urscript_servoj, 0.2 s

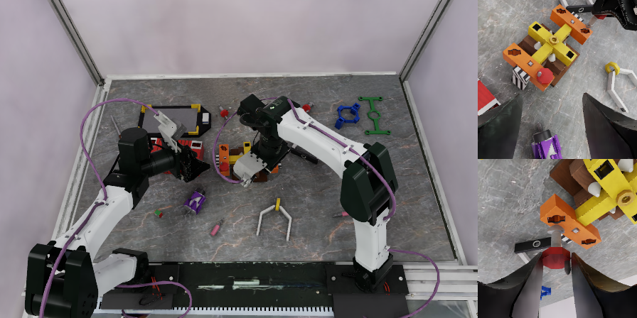R joints 42 114 101 -74 -1 -97, 317 -67 129, 4 5 -100, 66 74 7, 27. L joints -10 64 34 3 43 1, 285 141 173, 54 -78 -33, -73 -62 28, 59. Camera -172 6 956, 50 3 -86, 1 -100 -3
servoj([0.7251, 1.9877, 1.7589, -1.2892, -0.0166, -1.6873]) # right
rq_move(172) # right
servoj([-0.1674, 1.1168, 0.6002, 0.0529, 0.7459, 0.0213]) # left
rq_move(76) # left

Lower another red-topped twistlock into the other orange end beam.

servoj([0.7280, 1.9994, 1.7620, -1.2893, -0.0157, -1.6847]) # right
rq_move(214) # right
rq_move(73) # left
